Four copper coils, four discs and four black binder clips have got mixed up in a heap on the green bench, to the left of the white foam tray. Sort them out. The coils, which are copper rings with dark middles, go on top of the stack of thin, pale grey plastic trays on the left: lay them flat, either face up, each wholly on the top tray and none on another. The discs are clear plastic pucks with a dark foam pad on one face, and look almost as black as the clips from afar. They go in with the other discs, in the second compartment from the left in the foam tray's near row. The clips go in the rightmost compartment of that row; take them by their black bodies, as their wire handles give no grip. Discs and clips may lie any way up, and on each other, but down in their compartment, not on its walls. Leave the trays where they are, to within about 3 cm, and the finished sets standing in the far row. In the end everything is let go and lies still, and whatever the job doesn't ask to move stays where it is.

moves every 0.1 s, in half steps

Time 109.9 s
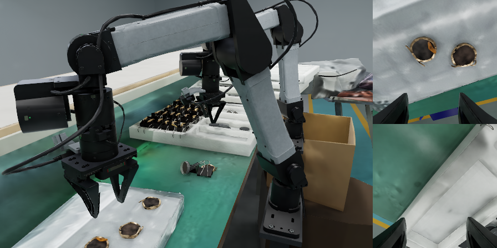C519 R519571484501600502470498595060 L466569356501600500565500576051

R459482444504492504500
R452482427502486504500
R463486448502490504500
R463484448502492506500
R461482440502490506500
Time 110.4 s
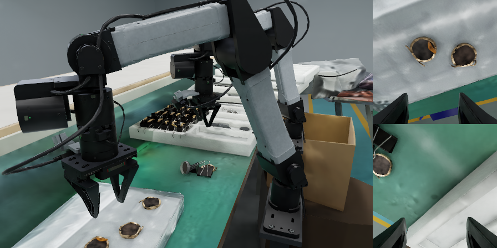C519 R514570473502600503462498593060 L466569356501600500565500576051

R454482421500486506500
R465486444500490504500
R465486444500490504505
R462484436500490504505
R455484417498486506500
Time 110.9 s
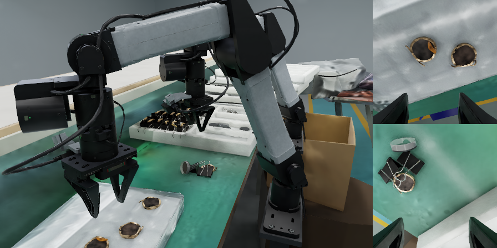C519 R506569458502600503452498588064 L466569356501600500565500576051

R467488438498490506500
R471494446498490504500
R471494452498492504500
R469498446498490504500
R477502451498490504500
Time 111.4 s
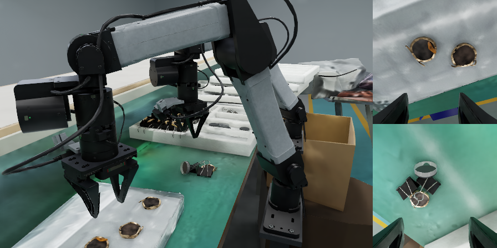C519 R502570449503600503447499585064 L466569356501600500565500576051

R480500459498492504500
R484494467498492504500
R487498477498494504500
R491504485498496504500
R495508490
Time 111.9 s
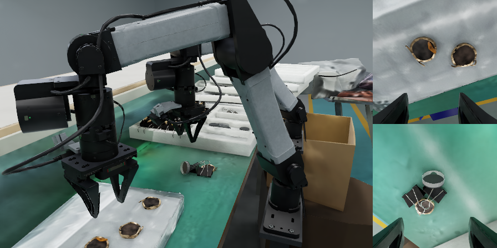C519 R500572444503600503445499583064 L466569356501600500565500576051

R496514492
R498518494
R500510496
R500502494
R498496494
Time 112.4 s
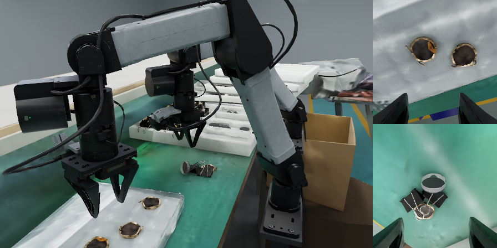C519 R500575444504600503445499583064 L466569356501600500565500576051

R498492494
R496492494
R496492494
R498492494
R498492496
R500492496
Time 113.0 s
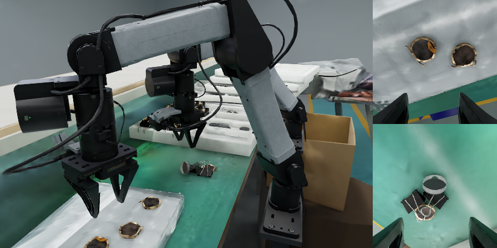C519 R500575443503600503444499583064 L466569356501600500565500576051

R498492498
R498492500
R498492500
R498492500
R498492500
R498492500
R498492500
R498494500
R498494500
R496522496500500502495
R494552494500500502495
R502580494502500496492
R512574501504500492493
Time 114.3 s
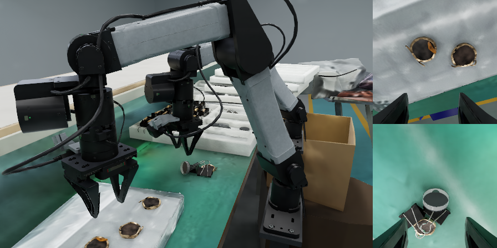C519 R497581441499600501443499582055 L466569356501600500565500576051

R514574505506500492500
R514578507506500492500
R516572507507500490500
R516566509507500490500
R514566509507500490500
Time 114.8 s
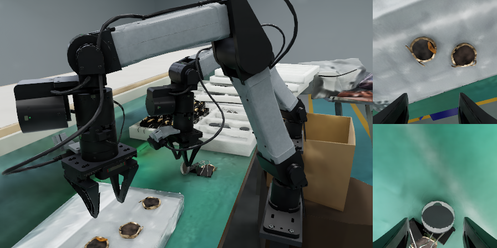C519 R497589440498600500443499582053 L466569356501600500565500576051

R515560511507500490500
R515560511507500490500
R515560511507500490500
R515556511507502488500
R517554511507502488500
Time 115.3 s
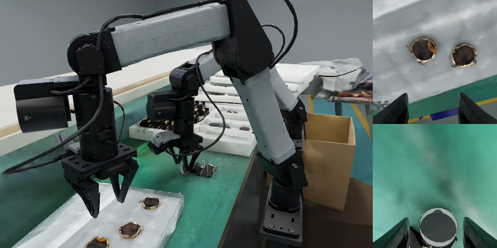C519 R497592440498600500443499582053 L466569356501600500565500576051

R515554511507500488500
R515546513507502490500
R513534515507502490500
R515532515507502490500
R513532513507502490500
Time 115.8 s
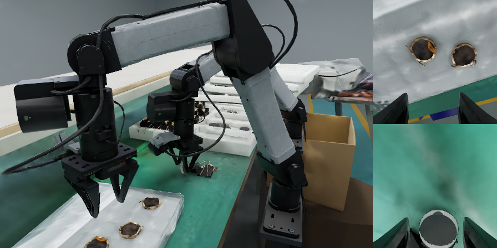C519 R497593440497600500443499582053 L466569356501600500565500576051

R513532513507502490500
R513532513507502490500
R513532513507502490500
R513532513507502490500
R511530513506502492500
R511530511504502492500
R510524509504502494500
R504512506
hold
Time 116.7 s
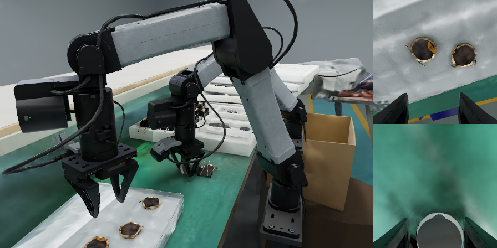C519 R499597441501600502443499582053 L466569356501600500565500576051

hold
R498498500500500500495
R500498500500500500495
R498498498500500500492
R498498498500500500492
